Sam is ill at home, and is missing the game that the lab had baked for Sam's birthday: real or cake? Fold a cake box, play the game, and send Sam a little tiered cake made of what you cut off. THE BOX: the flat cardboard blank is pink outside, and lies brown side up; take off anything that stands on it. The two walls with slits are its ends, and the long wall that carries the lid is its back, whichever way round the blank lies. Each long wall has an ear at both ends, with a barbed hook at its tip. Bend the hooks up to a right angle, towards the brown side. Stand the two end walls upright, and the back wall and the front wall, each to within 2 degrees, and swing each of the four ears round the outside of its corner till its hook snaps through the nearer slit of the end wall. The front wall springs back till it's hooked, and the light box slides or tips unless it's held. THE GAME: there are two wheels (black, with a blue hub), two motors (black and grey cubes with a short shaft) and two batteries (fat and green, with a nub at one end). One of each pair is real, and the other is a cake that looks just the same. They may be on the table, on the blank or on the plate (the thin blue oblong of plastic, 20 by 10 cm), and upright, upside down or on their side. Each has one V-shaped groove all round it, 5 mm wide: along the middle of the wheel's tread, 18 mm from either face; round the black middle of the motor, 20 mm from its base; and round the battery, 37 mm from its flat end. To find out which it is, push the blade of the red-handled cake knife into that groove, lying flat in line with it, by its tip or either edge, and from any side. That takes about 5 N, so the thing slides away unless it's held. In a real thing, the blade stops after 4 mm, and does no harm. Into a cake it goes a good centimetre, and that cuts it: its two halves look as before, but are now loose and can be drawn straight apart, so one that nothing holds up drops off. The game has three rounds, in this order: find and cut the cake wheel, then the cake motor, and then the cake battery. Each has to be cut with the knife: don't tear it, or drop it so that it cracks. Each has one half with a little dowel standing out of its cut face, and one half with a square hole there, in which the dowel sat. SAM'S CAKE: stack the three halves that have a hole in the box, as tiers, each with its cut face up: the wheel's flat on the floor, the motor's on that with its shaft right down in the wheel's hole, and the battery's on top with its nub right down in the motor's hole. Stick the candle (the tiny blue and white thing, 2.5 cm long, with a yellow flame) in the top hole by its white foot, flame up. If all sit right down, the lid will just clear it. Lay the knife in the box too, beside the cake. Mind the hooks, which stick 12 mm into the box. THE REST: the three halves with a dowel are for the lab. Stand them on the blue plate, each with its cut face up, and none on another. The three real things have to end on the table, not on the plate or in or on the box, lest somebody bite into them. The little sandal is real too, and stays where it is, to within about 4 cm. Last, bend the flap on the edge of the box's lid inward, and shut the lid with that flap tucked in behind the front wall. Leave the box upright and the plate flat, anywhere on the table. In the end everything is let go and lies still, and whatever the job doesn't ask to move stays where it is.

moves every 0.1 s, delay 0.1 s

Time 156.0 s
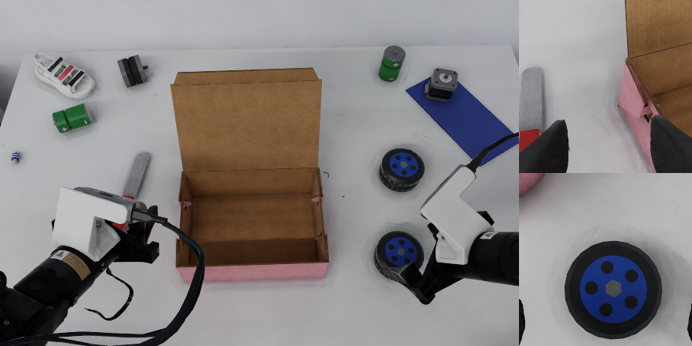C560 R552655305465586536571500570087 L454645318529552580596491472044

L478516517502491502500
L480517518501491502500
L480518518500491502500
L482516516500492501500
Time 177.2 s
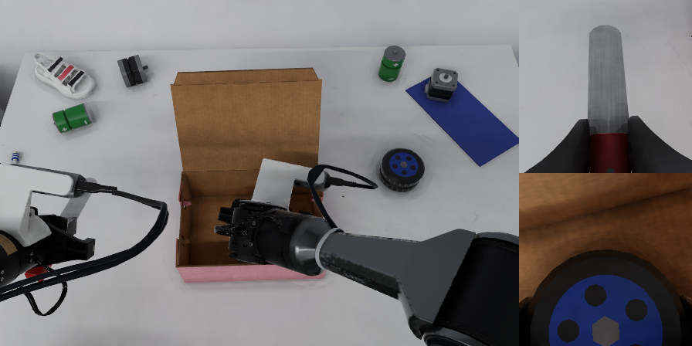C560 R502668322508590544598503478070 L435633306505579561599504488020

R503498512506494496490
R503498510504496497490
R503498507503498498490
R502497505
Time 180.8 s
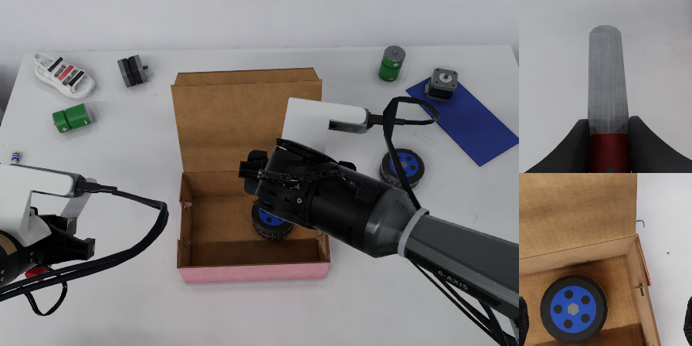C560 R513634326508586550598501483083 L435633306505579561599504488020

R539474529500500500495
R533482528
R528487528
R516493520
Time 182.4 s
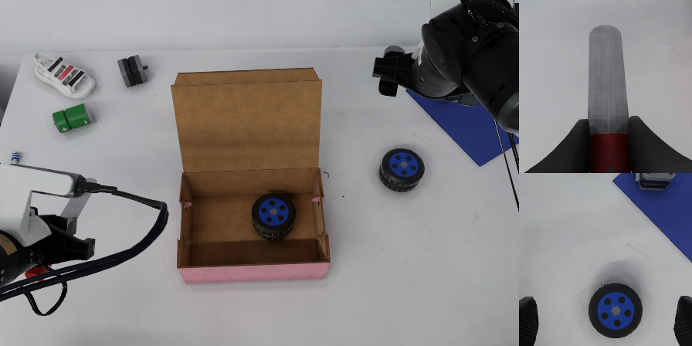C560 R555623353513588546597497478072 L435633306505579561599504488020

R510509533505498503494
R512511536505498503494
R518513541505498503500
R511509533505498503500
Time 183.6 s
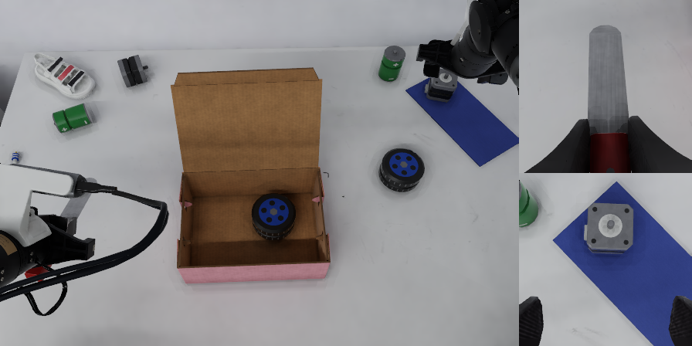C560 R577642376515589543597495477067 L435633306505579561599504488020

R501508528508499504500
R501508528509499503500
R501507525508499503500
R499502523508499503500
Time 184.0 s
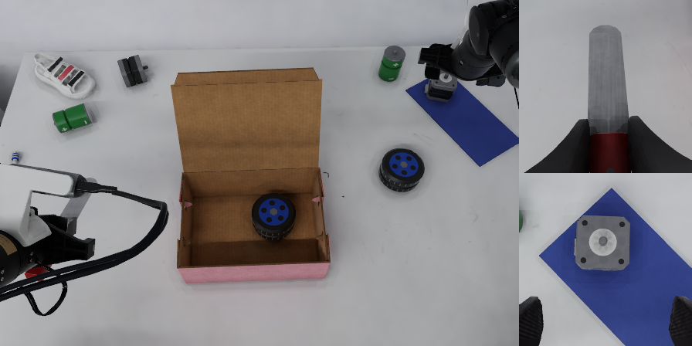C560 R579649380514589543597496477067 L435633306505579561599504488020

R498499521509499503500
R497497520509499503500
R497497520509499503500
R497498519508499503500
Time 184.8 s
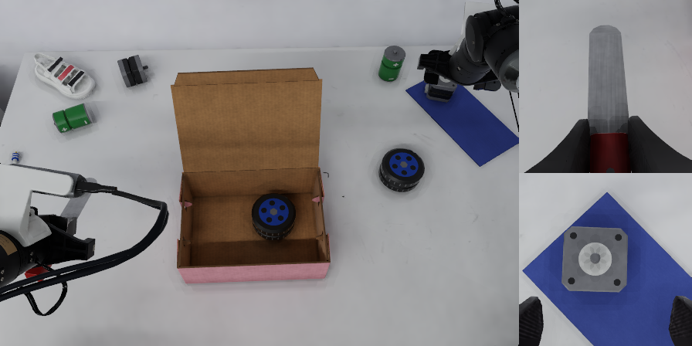C560 R582655383514589543597495477067 L435633306505579561599504488020

R495490516508499503500
R494489516509499503500
R494488515509499503500
R494488514508500503500
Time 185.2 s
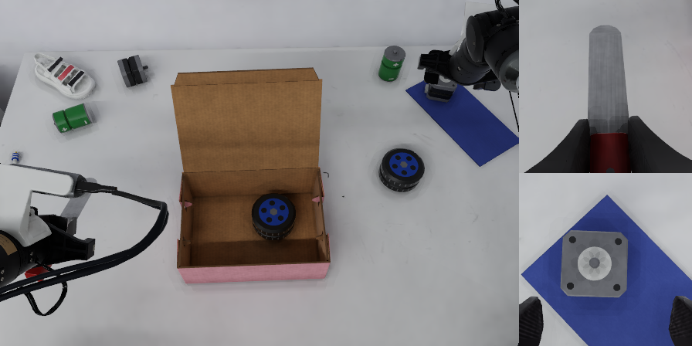C560 R582655384514589543597496477067 L435633306505579561599504488020

R495490512507500503500
R496492508505500502500
R498495505503500501500
R499497503
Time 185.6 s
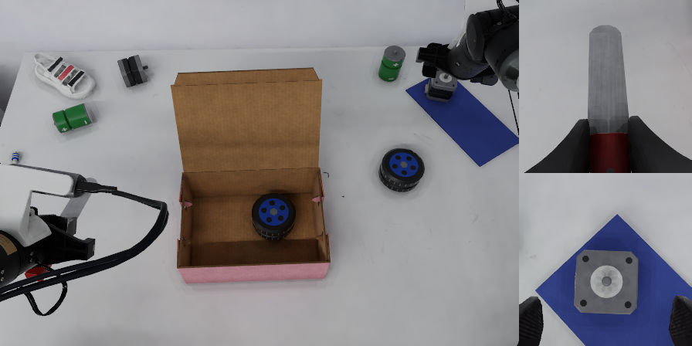C560 R581654387512587548597499477067 L435633306505579561599504488020

R500497501
R500498501
hold
hold
hold
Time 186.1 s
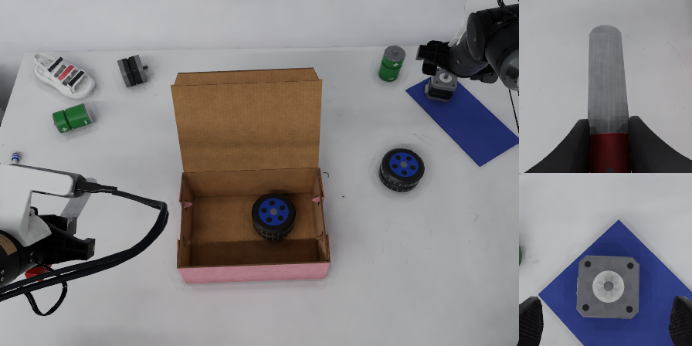C560 R581653388512586549597499477067 L435633306505579561599504488020

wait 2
R501510503
R502520506
R502526509500501501500
R503527509
R504522508
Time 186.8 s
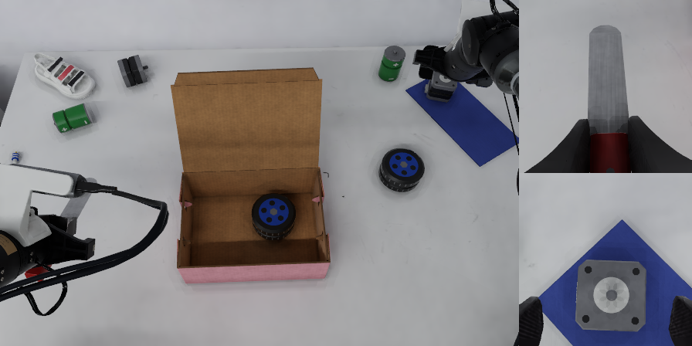C560 R581658389511587549597500477067 L435633306505579561599504488020

R503512505
R502509505
R502508504
R502509504
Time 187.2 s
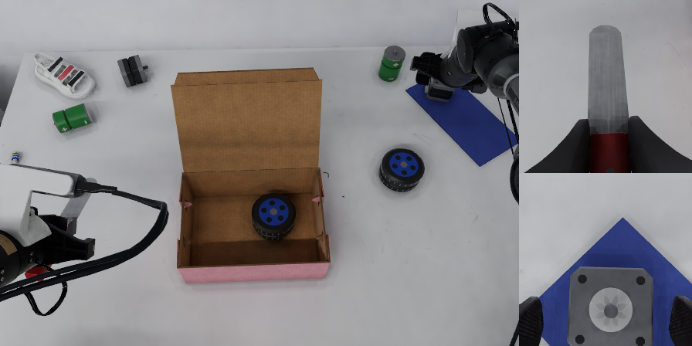C560 R581663391511587548597501476067 L435633306505579561599504488020

R503509504501501499500
R503509504
R503508504
R503507503
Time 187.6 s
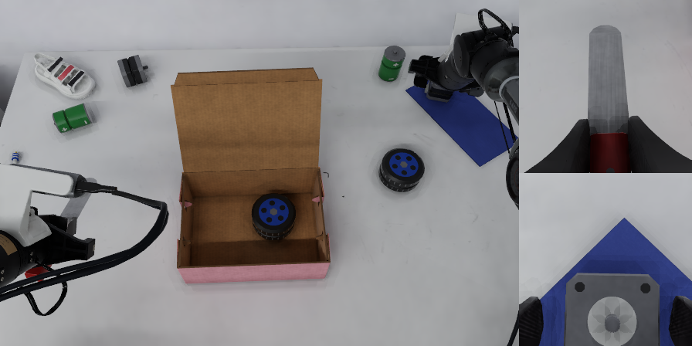C560 R581666392511587549597501475067 L435633306505579561599504488020

R502504502
R502501502
R502500501
R502500501
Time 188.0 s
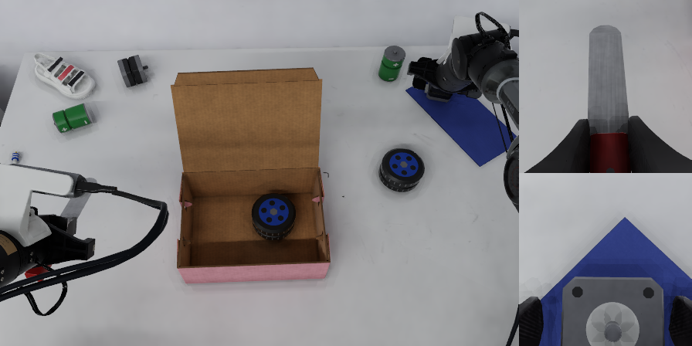C560 R581668392511586549597501475067 L435633306505579561599504488020

R502500501
R502500501
R502500500
hold
hold
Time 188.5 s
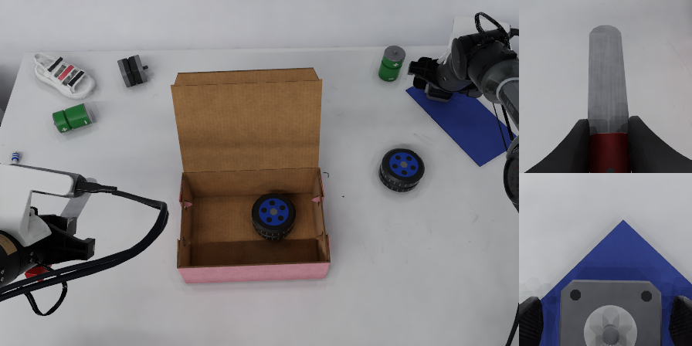C560 R582668392512586549597500475067 L435633306505579561599504488020

hold
hold
R501500500500500500460 L510498496501509500490
R500500500500500500460 L520496493502517501490
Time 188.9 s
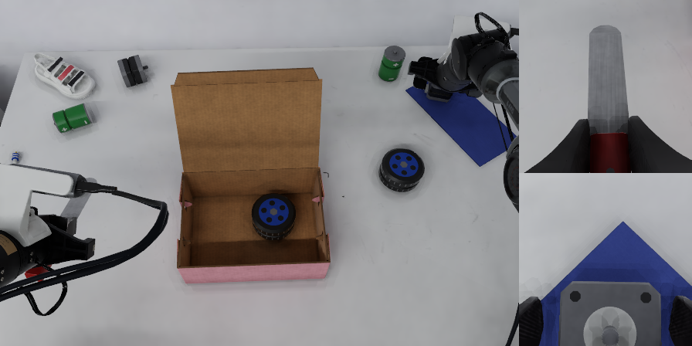C560 R582668393512586549597500476060 L435633306505579561599504487020

R500500499500500500460 L528494491503523500490
R500500500500500500460 L531493489503524500490
R500500500500500500460 L533494487502525500490
R500500499500500500460 L533494486502526499490
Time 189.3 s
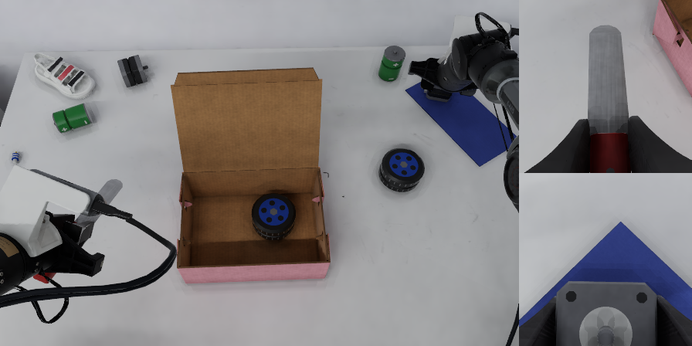C560 R582668393512586549597500475043 L442632304518577561593507464020

R500492499 L534492486502526499490
R500484499 L535491486503527498490
R500477499 L535491486502526498490
R500471499 L536492485502526498490
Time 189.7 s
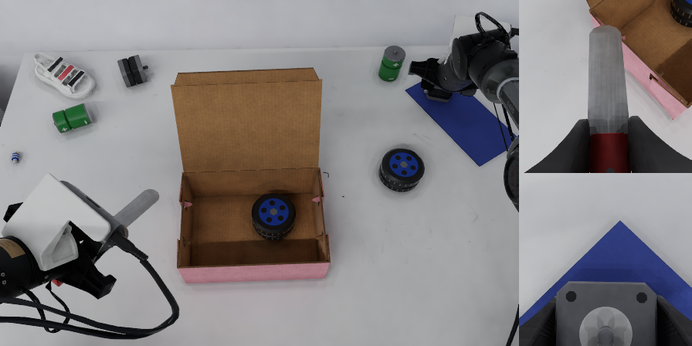C560 R582667392513586549597500475043 L452629301533576556579510440020

R493471489502494500490 L537493484501526498490
R486475479503489500490 L538493484500527497490
R480481470504484500490 L536493484499526497490
R476484468505482500490 L535494484499524497490
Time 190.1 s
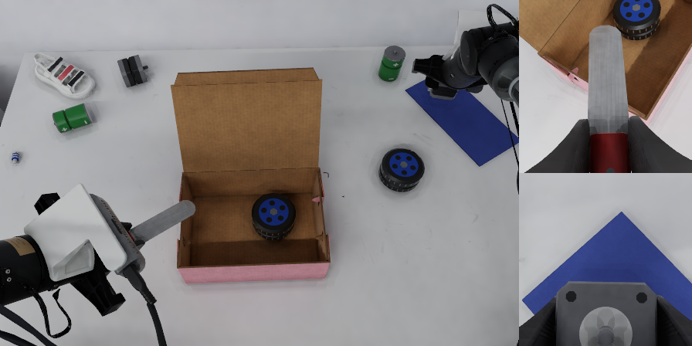C560 R580661387510586549598499482043 L461626299547574549559514421020

R478486474505484500490 L529495485498519496490
R477486474505484500490 L529495484498519496490
R475487471505482501490 L530494483498520496490
R476490474505484501490 L528493483498519496490
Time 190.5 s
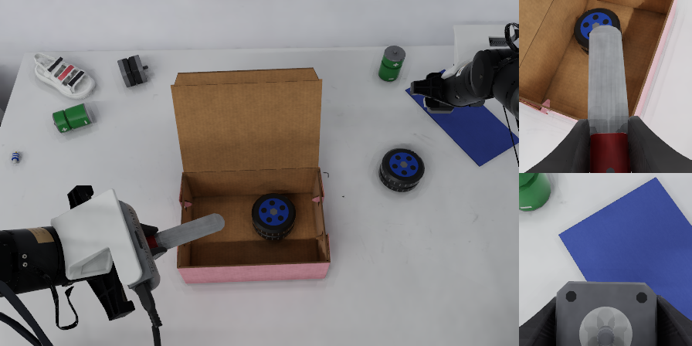C560 R575657376501585553600499500043 L468626297555574539541516410020

R475490473505484501490 L529493482497519496490
R474490471505484501490 L530493481497520496490
R477492474504485500490 L528494481496519496490
R476492473504485501490 L528493480496520496490
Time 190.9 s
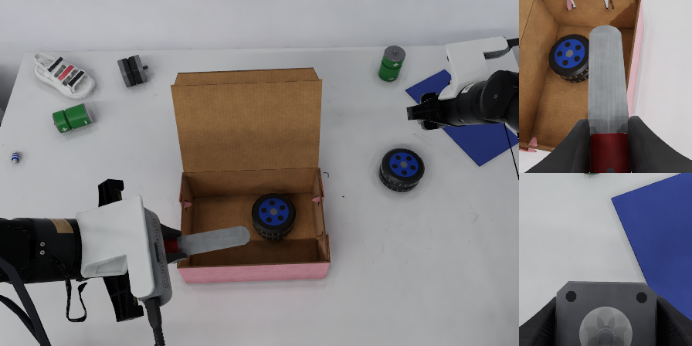C560 R569653365490582556598499519043 L475624296561574529523519405020

R475493471503484501490 L530492479496521496490
R477495473503485501490 L527492479496519495490
R476496472502484502490 L524492479496517495490
R474497468502484502490 L522492479496515495490
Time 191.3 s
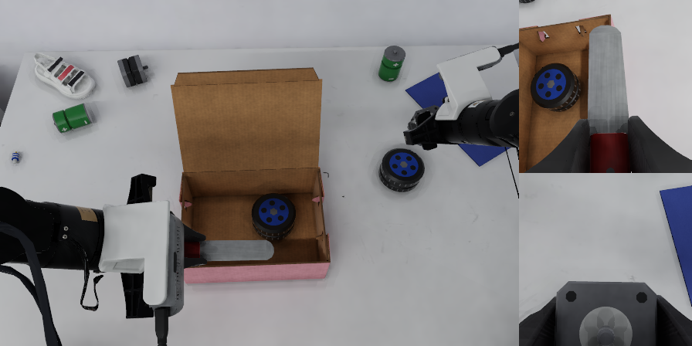C560 R563649356481580557593497536043 L481624294565574519505521402020

R476499471501485502490 L519492479495513496490
R473499468500484503490 L515493481494509496490
R470500464499483503490 L511494482494506495490
R471501467498484503490 L508495482494505495490
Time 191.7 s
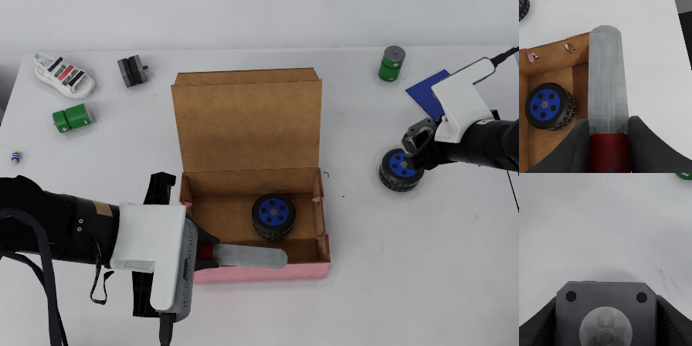C560 R558645347473577558586492551043 L485623293566574514496522403020

R470501465497483504490 L508495483494504495490
R469501462497482504490 L508495483493504495490
R470502465497483505490 L507495483493503495490
R469502464497482505490 L506496485494503496490
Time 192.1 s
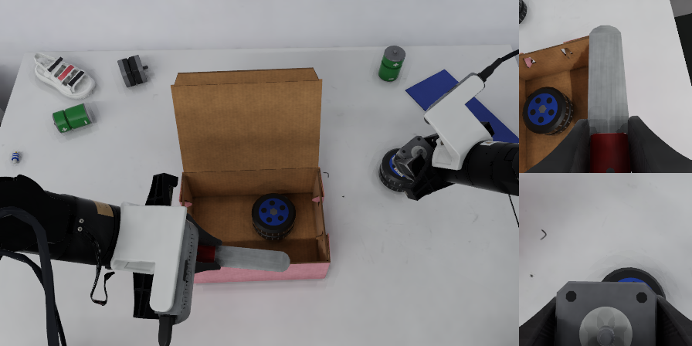C560 R553642336464575555575488565043 L486622292567573512494521402020

R467501461497481505490 L504498490496502498490
R469502464496483505490 L502499493
R468502462495482505490 L500500496
R466501460495481505490 L500500498
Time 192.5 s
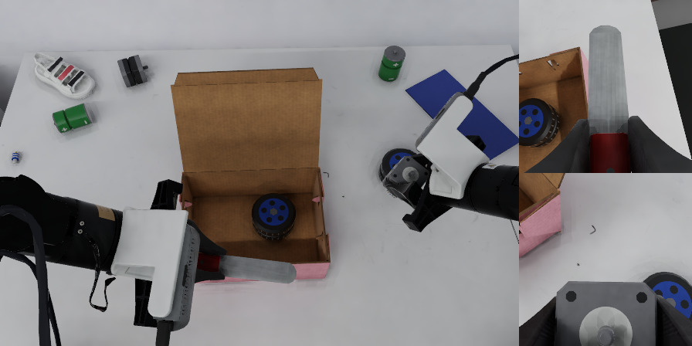C560 R547639326456574552563484576043 L487622289569572507493517402020

R468502463494483506490
R468502461494482505490
R467502458494481505490
R470503461494482505490
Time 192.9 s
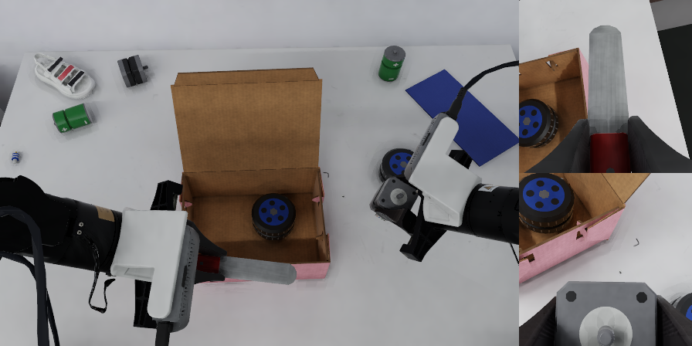C560 R541636316448572546549481585043 L487622289569572507493517402020

R469502459494481504490
R468501458493480504490
R470502461493482504490
R470502460492482504490
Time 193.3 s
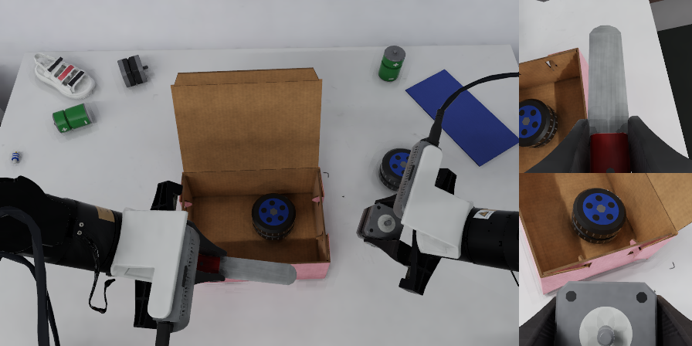C560 R534633305441571539533477592043 L487622289569572507493517402020

R471503461492482504490
R473502464492484504490
R479505473491488503490
R481506476490490503490 L505501500
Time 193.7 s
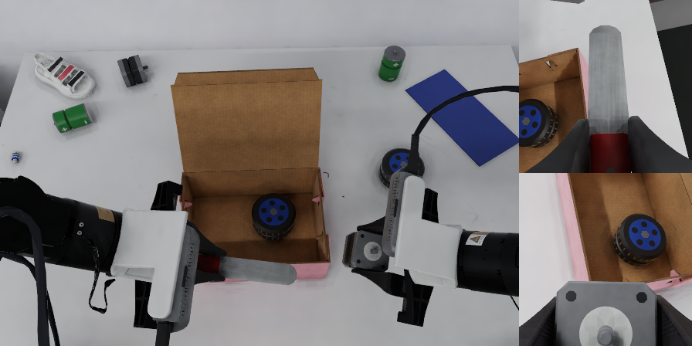C560 R529631296436570531518473595043 L487622289569572507493517402020

R482506477489491503490 L509502500
R481506477489491503490 L511503501
R483506479489492503490 L509503505
R485507484489494503490 L509503507
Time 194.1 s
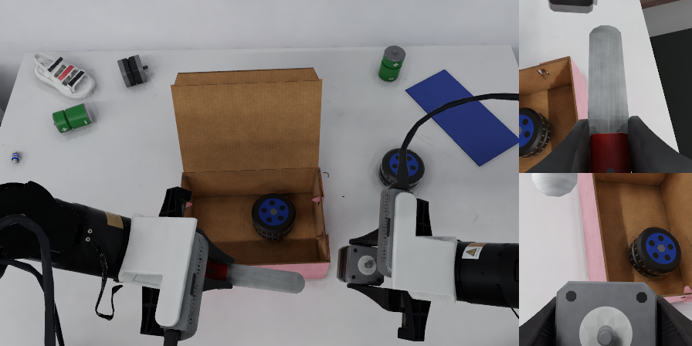C560 R527630292434570528509471595043 L490622287569572505491515402020

R487508488488496503490 L509503507
R489508490488497503490 L509503508
R489508491488498503490 L509503508503498500490
R489508491488498503490 L509502508503498500490
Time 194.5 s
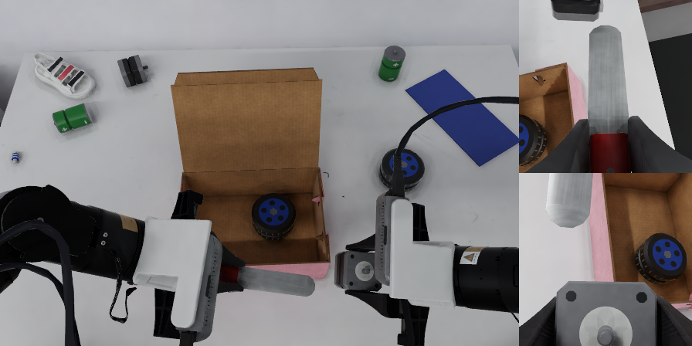C560 R526630290434570526507471595043 L493623287569572504491514401020

R489508491488498504490 L506501508503498500490
R490507493489498503490 L503501508502498501490
R492505496492499503490 L501501508503498501490
R495503498495500502490 L501500509503498501490
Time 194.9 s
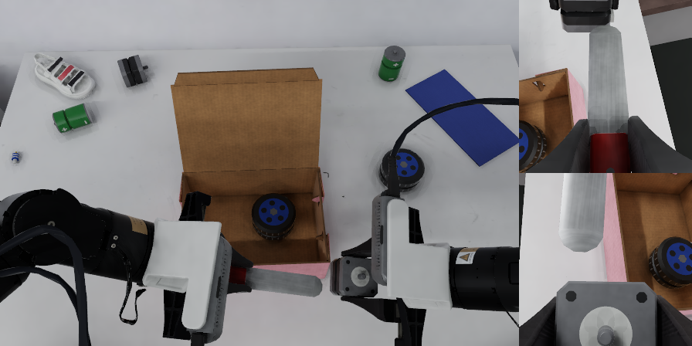C560 R524631289432571520507478597043 L494623286570572505492514401020

R497501499 L500499509503499500490
R499500499 L500499509503499500490
L500499508503499500490
L500498506
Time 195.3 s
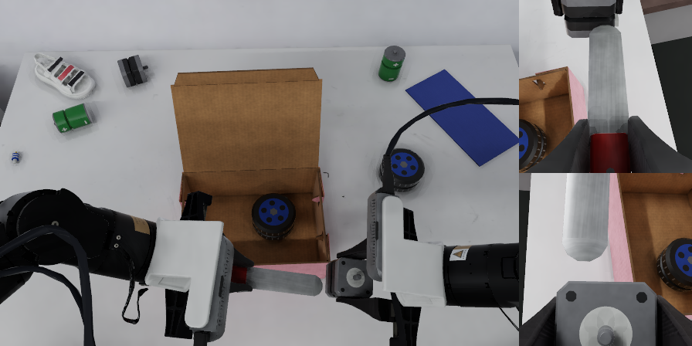C560 R523632288431570519508481598043 L495624287569572505492515401020

L500498504
L500499502
hold
hold
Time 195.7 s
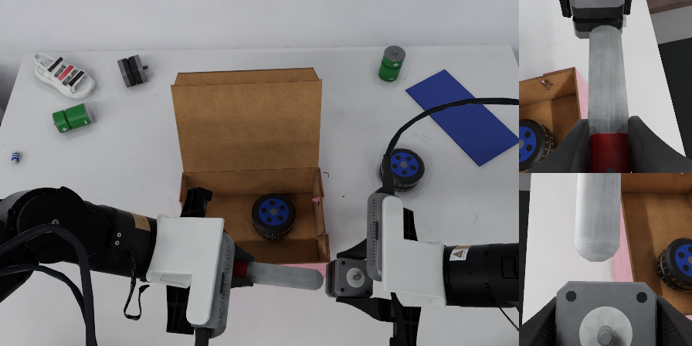C560 R523632288431570519508481598043 L495623288569572507493516402020

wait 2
L502501501
L504503503
L506504504
L505502502
L505501500
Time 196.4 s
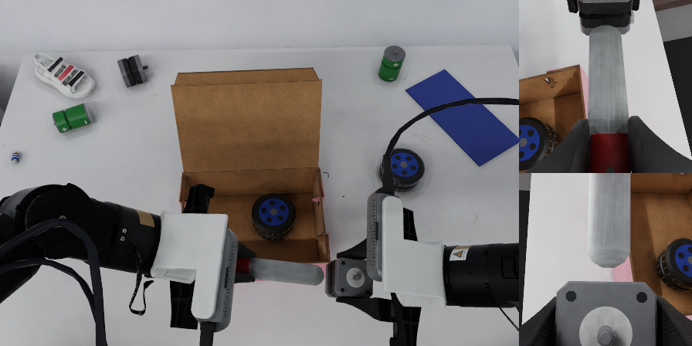C560 R523632288431570519507481598043 L495625290569572508493517402020

L504499498
L503499497
L504498497
L505499497
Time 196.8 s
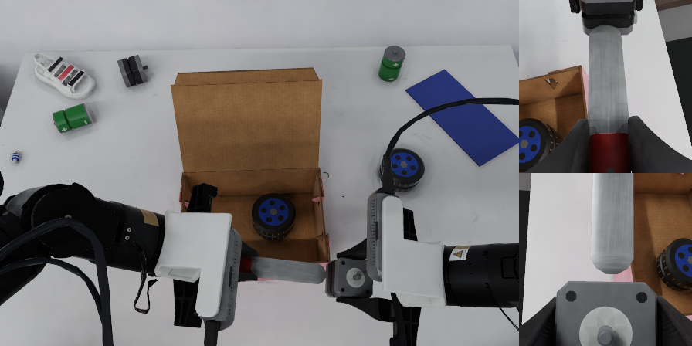C560 R523632288431570519507481598043 L496625290569572508493517402020

L505499498
L505500499
L503500499
L502499499
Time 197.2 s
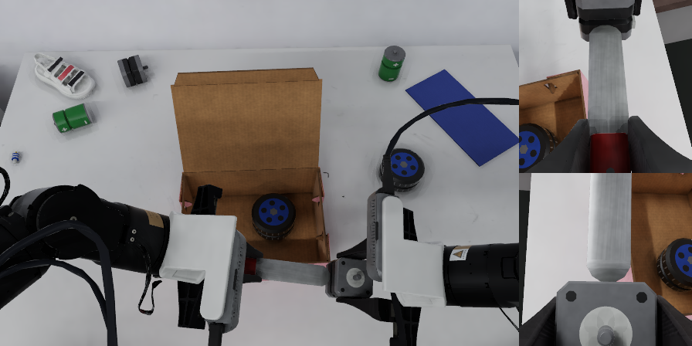C560 R523632288431570519507481598043 L497625290569572507492518402020

L501499498
L501499498
L501499498
L501499499
hold
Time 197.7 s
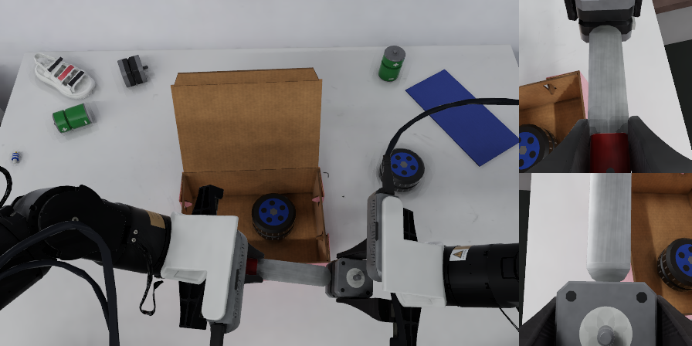C560 R523632288431570519507481598043 L497625290569572507493517402020

hold
L501499499
L501499499
L503500500
L504500500
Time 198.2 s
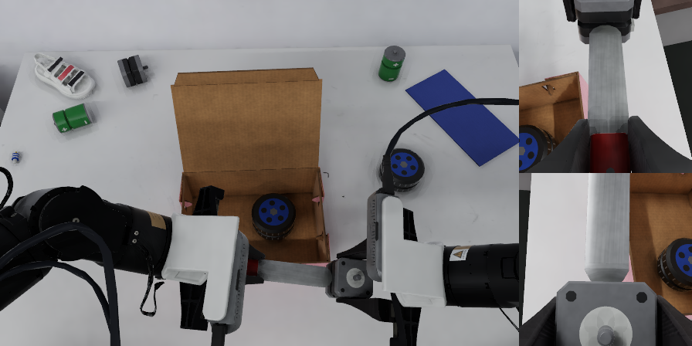C560 R523632288431570518507481598043 L498625289569572507493517402020

R499499500 L505500500
R498498500 L506501500
R497497500500500501490 L507501500
R497496500 L508501500500500499490
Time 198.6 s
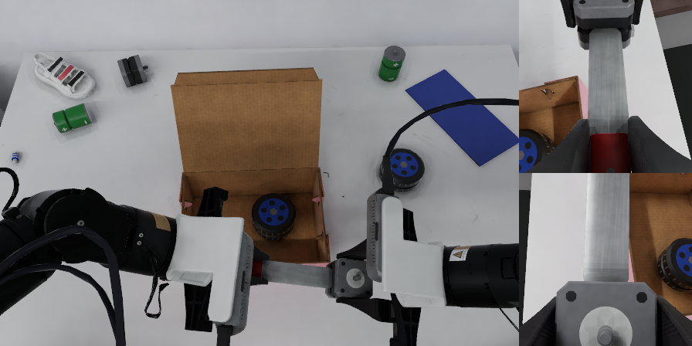C560 R523632288431571518507481598043 L499625289569572507493517402020

R496495500500500502490 L508501500
R495494499 L509500499
R495493500499500503490 L509500499
R495493500499500503490 L508499500
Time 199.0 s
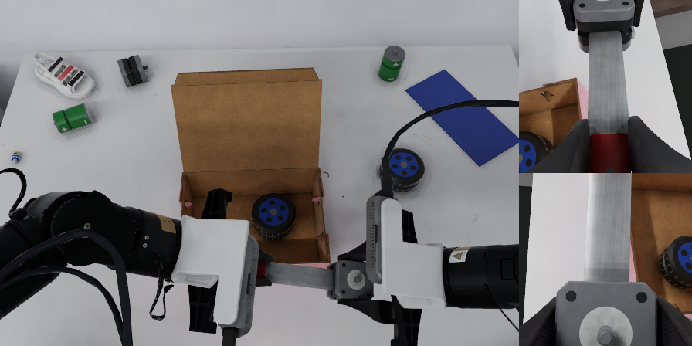C560 R524632288432571518506481598043 L500626289569572507492517402020

R494492500499500504490 L507499500
R494492501500500504490 L506498500
R494492501500500503490 L505498500
R496493501 L505499500
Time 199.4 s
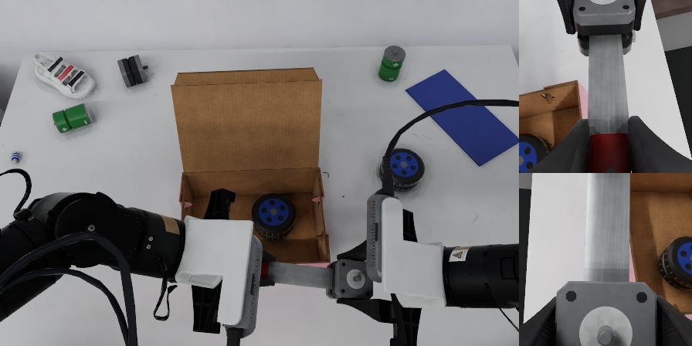C560 R523632288432571518507482598043 L501626289569572508493517402020

R496493501 L505499500
R495493501 L505499500
R497495501 L500498500
R498496501501500501490 L496498501
R500498502 L492498502
R501499502501500499490 L488498502501500500490
R501500502 L484497501
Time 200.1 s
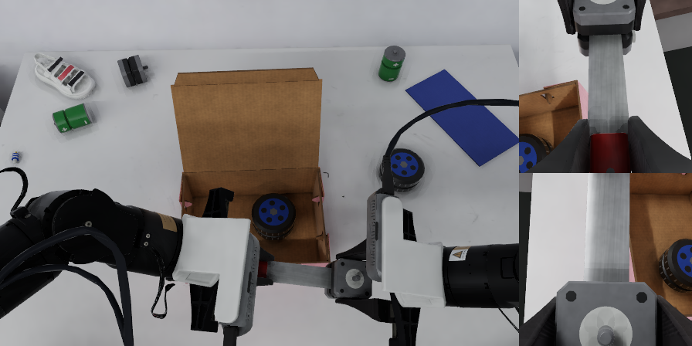C560 R523632288431570518508482598043 L500625289570571507492517402020

R502501501 L481497500
R504503501 L470496501
R505504501 L463495500
R513507510499504497490 L472498496499502502490
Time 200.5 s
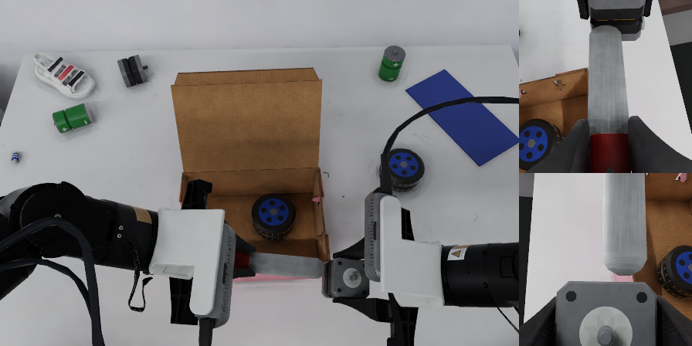C560 R522631288430569518506481598043 L493623291570571510495519402020

R520510519498507498490 L485501493498503501490
R526512526497510498490 L495503492497503501490
R529513528497510498490 L497504493498502500490
R529513528496510499490 L498504494
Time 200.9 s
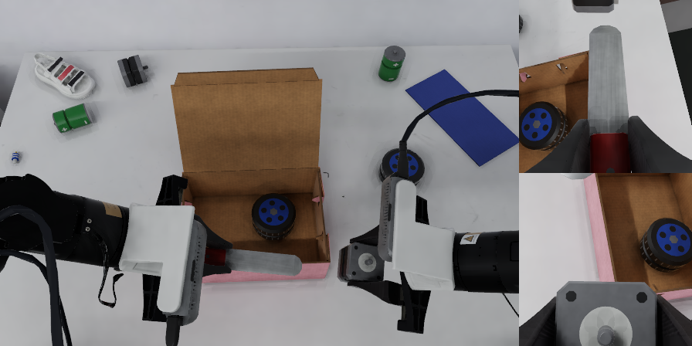C560 R529634295434572523515483597043 L489622291569571510494519402020

R528512529496510499490 L498504495
R528510529496510500490 L499503495
R527508529497510500490 L500502496
R527508529497510500490 L500501498
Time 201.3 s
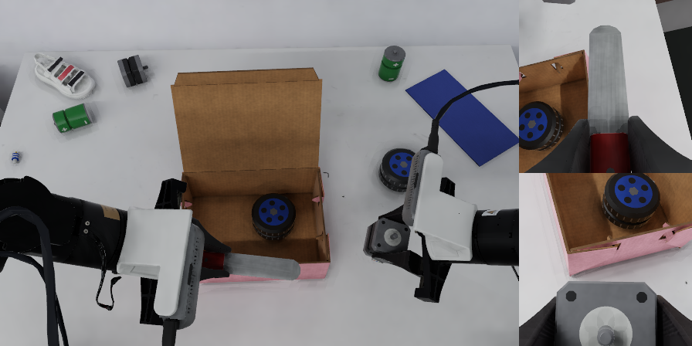C560 R539639305439574528528487595043 L488622290570571509493518402020

R527508530497510500490
R528508530497510500490
R529507531498511499490
R530507532498511499490
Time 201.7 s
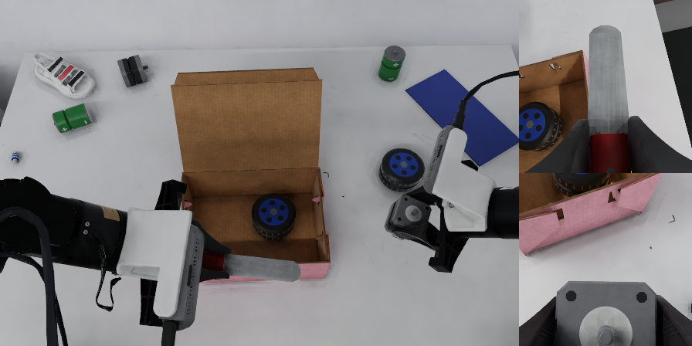C560 R548642314443576531539492592043 L488622290570571508493518402020

R530507531498511499490
R530507531498511499490
R531507530498512499490
R531506530498512498490
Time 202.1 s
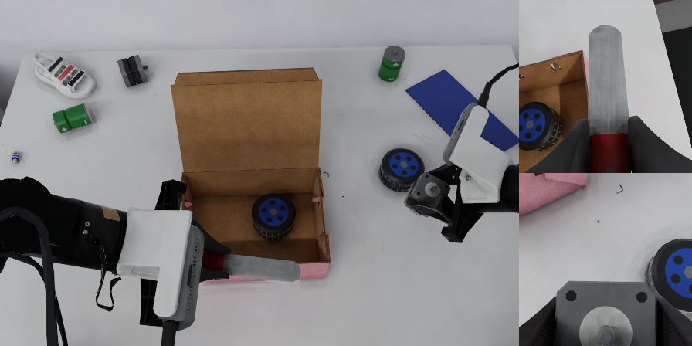C560 R557646325448578535551495586043 L488622290570571508493518402020

R531506530498512498490
R531505530498511498490
R531505529498511498490
R532504529498511498490
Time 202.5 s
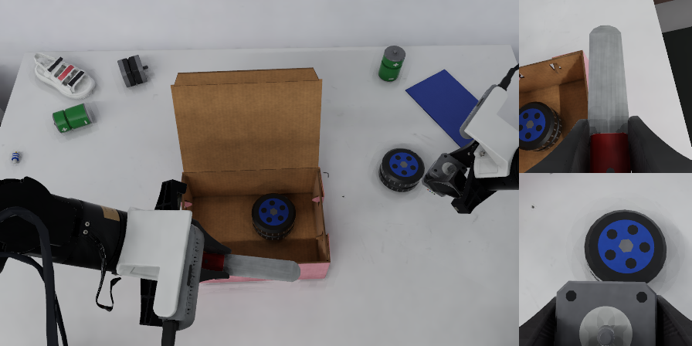C560 R567651336454580539562498578043 L488622290570571508493518402020

R533503529499512497490
R533501529499512497490
R534500530499512497490
R534499531499511496490
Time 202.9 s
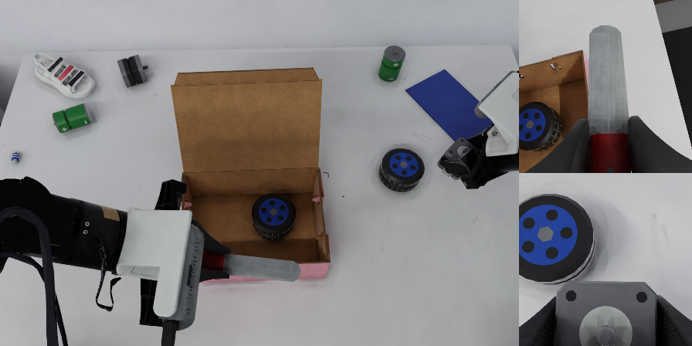C560 R576656346460582540572501569043 L488622290570571508493518402020

R534498530500511496490
R535497530500512496490
R535495529500512496490
R527491522501508496490
